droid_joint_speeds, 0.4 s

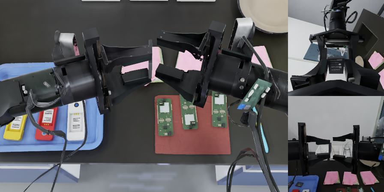R joints 20 68 -66 80 49 26, 248 -32 419, 38 92 -10, 29 -2 96, 56. L joints -26 69 -70 -77 46 -30, 227 5 429, 32 -94 -10, -29 1 -96, 33. Camera 5 -2 854, 38 1 -93, 0 -100 -1

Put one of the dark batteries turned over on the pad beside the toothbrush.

[0.08, 0.06, -0.05, -0.01, -0.02, 0.01, 0.34, 0.00, 0.00, 0.00, 0.00, 0.00, 0.00, 1.00]
